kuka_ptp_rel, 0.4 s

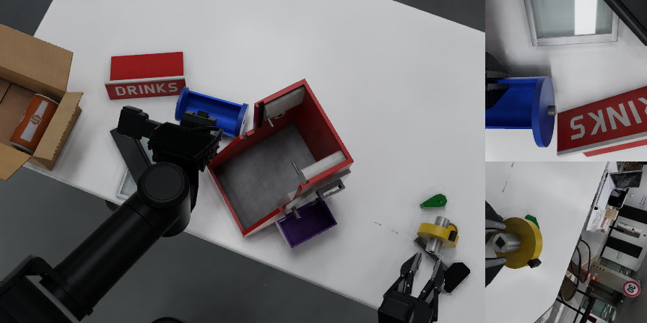R joints -44 -30 123 -67 -55 -37 -74, 425 -192 45, 97 -7 -24, 2 -92 39, 30. L joints -15 17 -22 -74 115 -23 47, 497 273 23, 48 7 -88, 87 13 48, 6. Camera 217 66 1075, 23 11 -97, 42 -91 0

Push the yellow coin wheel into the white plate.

R: GRIP(28.9)
L: PTP_REL {A1 1.36, A2 1.56, A3 0.29, A4 -7.17, A5 -1.29, A6 -2.12, A7 5.24}
L: GRIP(0.0)
